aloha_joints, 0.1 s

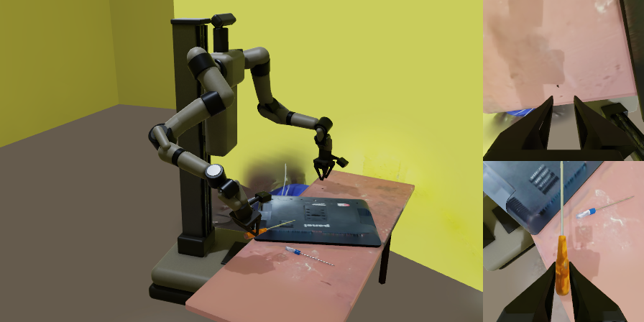R joints 49 45 44 -119 -8 9 -74, 290 -402 94, 26 36 -90, 81 -58 0, 21. L joints -4 26 -18 -100 -2 87 -25, 435 232 69, 1 0 -100, -35 -94 0, 35. Torso joints 477. Base. Camera 671 -1719 851, -29 89 -34, 95 31 0
[-0.062, 0.454, -0.315, -1.742, -0.033, 1.513, -0.436, 0.39, 0.861, 0.779, 0.760, -2.083, -0.144, 0.164, -1.286, 0.24, 0.477, 0.000, 0.000, 0.000]

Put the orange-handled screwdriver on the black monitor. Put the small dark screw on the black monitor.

[-0.014, 0.364, -0.199, -1.720, -0.004, 1.538, -0.319, 0.40, 0.861, 0.779, 0.760, -2.083, -0.144, 0.164, -1.286, 0.00, 0.477, 0.000, 0.000, 0.001]
